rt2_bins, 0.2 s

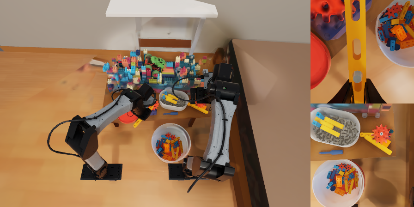R 274 -272 609, 47 0 -88, 1 -100 1, 98. L 273 10 425, 15 -13 -98, -61 -79 2, 14. Camera -122 -49 1233, 50 -1 -86, -1 -100 0

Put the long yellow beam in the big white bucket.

0 128 128 128 128 128 128 0 122 114 117 127 127 127 255
